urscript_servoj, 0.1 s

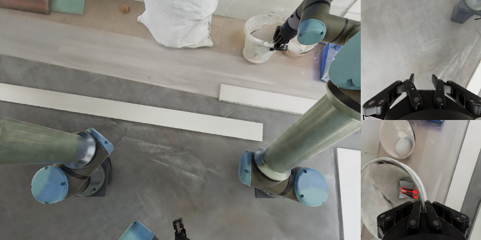R joints 72 -63 100 -131 -88 250, 635 -465 179, 7 1 -100, -100 -5 -7, 5. L joints -39 -91 122 -122 -90 -53, -167 -9 251, 0 0 -100, 97 25 0, 56. Camera 79 1 884, 24 0 -97, 1 -100 0
servoj([1.2580, -1.1004, 1.7403, -2.2802, -1.5423, 4.3646]) # right
rq_move(239) # right
servoj([-0.6824, -1.5872, 2.1260, -2.1252, -1.5788, -0.9196]) # left
rq_move(93) # left

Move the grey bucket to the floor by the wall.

servoj([1.2432, -1.1058, 1.8198, -2.4291, -1.5134, 4.3524]) # right
rq_move(254) # right
